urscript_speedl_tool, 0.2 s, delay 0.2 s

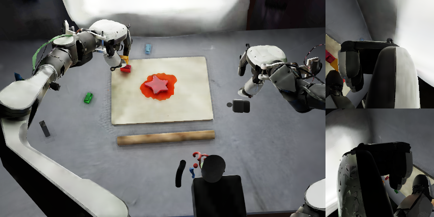R 229 922 553, -74 67 4, -7 -1 -100, 44, tips 43 107 70, 44 38 76, 27 74 5, 42 71 -8, 54 69 -23. L -115 947 642, 29 94 -14, 26 7 96, 14, tips 4 -86 78, 2 -44 79, 20 -69 19, 39 -66 14, 58 -65 9. Camera 1013, 0 89 45, 100 0 0

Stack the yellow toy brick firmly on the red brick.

speedl(in_tool([0.000, 0.000, 0.000, 0.00, 0.00, 0.00]), a=5) # right
rq_move(123) # right
set_thumb([0.000, 0.000, 0.000]) # right
set_index([0.000, 0.000, 0.000]) # right
set_middle([0.000, 0.000, 0.000]) # right
set_ring([0.000, 0.000, 0.000]) # right
set_little([0.000, 0.000, 0.000]) # right
speedl(in_tool([-0.001, -0.002, 0.002, 0.00, 0.00, 0.00]), a=5) # left
rq_move(255) # left
set_thumb([0.000, 0.000, 0.000]) # left
set_index([0.000, 0.000, 0.000]) # left
set_middle([0.000, 0.000, 0.000]) # left
set_ring([0.000, 0.000, 0.000]) # left
set_little([0.000, 0.000, 0.000]) # left
